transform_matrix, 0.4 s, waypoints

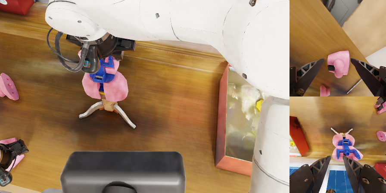R 410 71 331, 28 -7 -96, 18 98 -2, 38. L 231 401 41, 21 15 -97, -58 81 0, 82. Camera 0 -25 854, 49 2 -87, 2 -100 -1
right matrix: -0.943 0.176 0.281 0.410 0.165 0.984 -0.065 0.071 -0.288 -0.016 -0.958 0.331; gripper: 0.038
left matrix: -0.785 -0.584 0.206 0.231 -0.566 0.811 0.147 0.401 -0.253 -0.001 -0.967 0.041; gripper: 0.082

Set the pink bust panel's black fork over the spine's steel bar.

right matrix: -0.943 0.177 0.282 0.410 0.165 0.984 -0.065 0.070 -0.288 -0.015 -0.957 0.331
left matrix: -0.785 -0.585 0.204 0.236 -0.566 0.811 0.150 0.407 -0.253 0.002 -0.968 0.014
